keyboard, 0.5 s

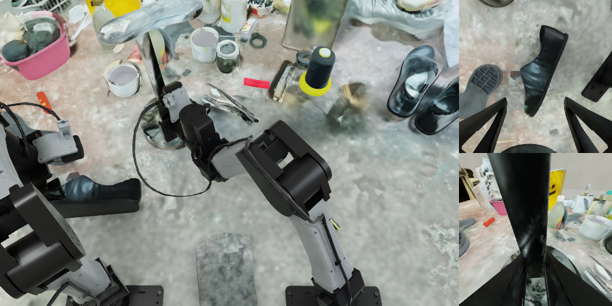R -152 783 566, -58 20 79, 81 0 59, 25. L -351 726 340, 18 98 9, 47 -1 -88, 89. Camera 881, 1 88 48, 100 -1 0

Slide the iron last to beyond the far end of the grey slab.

R> d12 f36 w11 e1 l4 x25
